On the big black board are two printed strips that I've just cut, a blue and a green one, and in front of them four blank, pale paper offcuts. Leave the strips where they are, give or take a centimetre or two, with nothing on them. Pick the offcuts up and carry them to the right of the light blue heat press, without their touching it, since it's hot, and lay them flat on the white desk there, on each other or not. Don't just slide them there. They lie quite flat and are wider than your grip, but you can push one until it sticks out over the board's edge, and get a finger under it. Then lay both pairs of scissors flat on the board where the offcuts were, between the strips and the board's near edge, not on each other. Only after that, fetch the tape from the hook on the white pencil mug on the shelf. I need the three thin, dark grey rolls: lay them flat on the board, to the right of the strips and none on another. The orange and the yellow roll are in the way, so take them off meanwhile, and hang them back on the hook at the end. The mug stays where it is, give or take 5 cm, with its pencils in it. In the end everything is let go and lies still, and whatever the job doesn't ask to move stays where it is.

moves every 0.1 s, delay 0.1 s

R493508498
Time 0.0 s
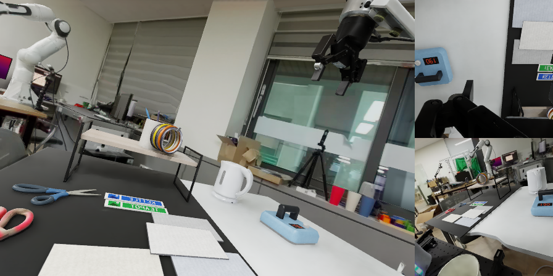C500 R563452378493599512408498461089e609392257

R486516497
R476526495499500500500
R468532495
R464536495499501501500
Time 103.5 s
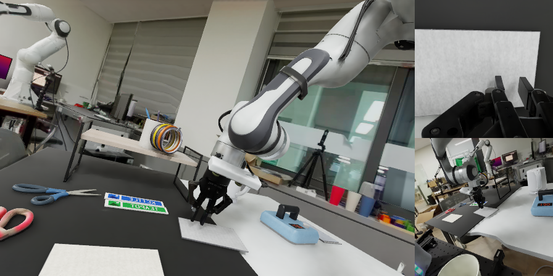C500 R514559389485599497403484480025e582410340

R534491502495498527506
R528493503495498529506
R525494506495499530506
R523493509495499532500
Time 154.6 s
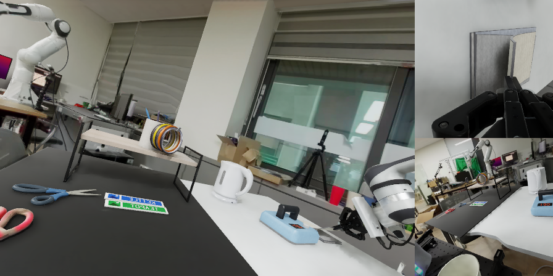C500 R656553464469569566471427562003e660446330

R507524498499501500521
R507523498499501500512
R507522498
R506522498
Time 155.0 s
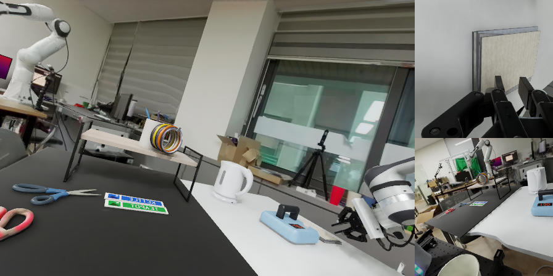C500 R657554464469569566470427562025e660447330

R505520498
R503514500
R502507501
hold
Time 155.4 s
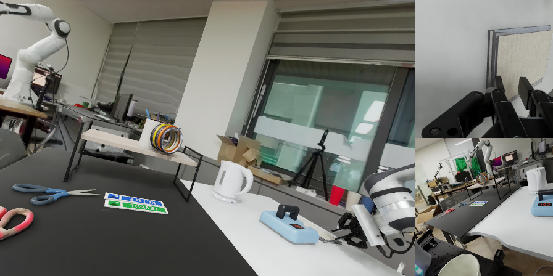C500 R658559463469569565470428563025e661451330

R500496501
R499495501
R498496500
R498497499
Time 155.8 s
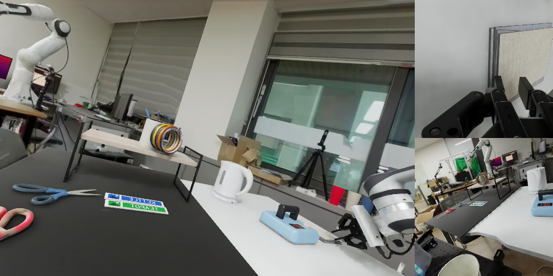C500 R658560464470569566471428563025e661452330

R499497498
R500497498
R500497498
R500498497
R499499497
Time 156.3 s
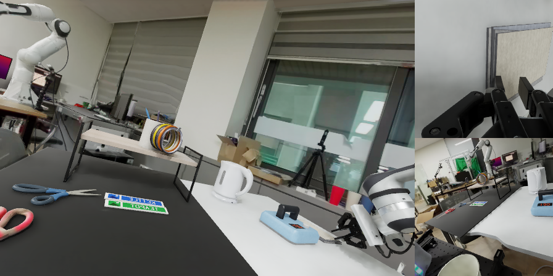C500 R658559464470569566471428563025e661452331

R498500497
R498500497
R498501497
R499500497
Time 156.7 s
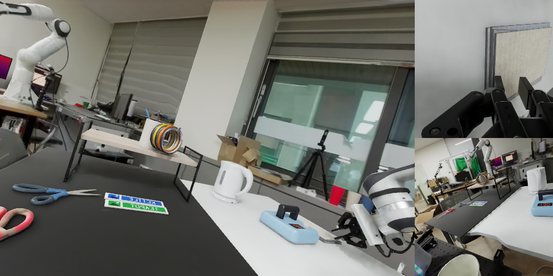C500 R658559464470569566471428563025e661451331

R500500497
R501500498
R501500498
hold
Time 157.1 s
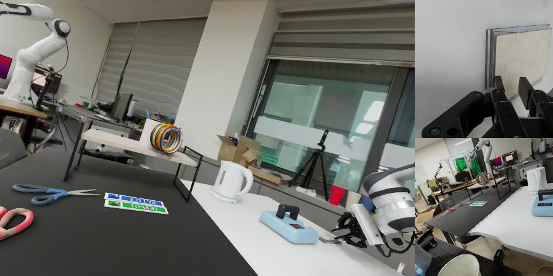C500 R658559464470569565471428563025e661451330

hold
hold
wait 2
R502494492
R505487484499499500500
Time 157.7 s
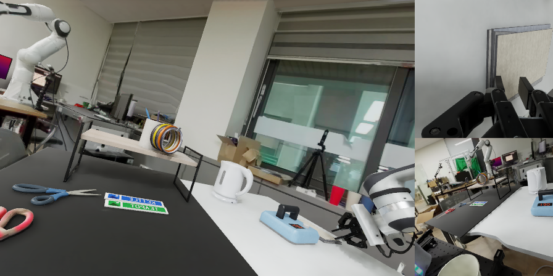C500 R658559463470569565471428563025e661450330

R495470471495494497500
R483455461491488495500
R470453459490485494500
R465458459489484493500
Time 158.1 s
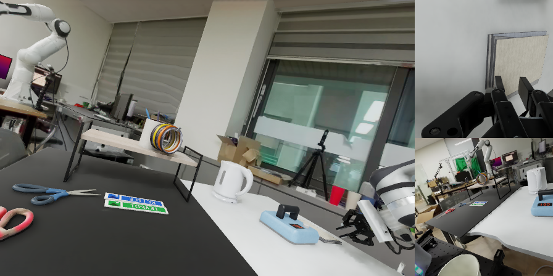C500 R657552457467572561466431564025e660442326

R463468459489485493500
R472481468491488494500
R471490471493488494500
R467496474494488493500
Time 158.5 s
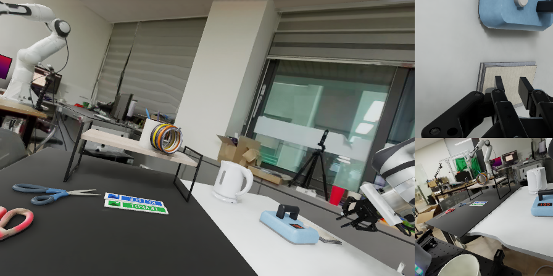C500 R647542447464579550454438564025e653425323

R460498475495486493500
R466498482496488494500
R464497483496488494500
R462496483496487494500
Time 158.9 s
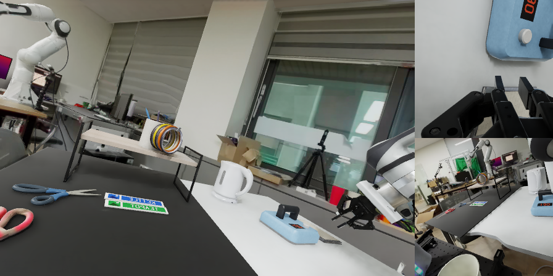C500 R638542440463583542444444562025e648418322

R457496480496485493500
R465495485497488494500
R464494485497487494500
R462494484497487494500
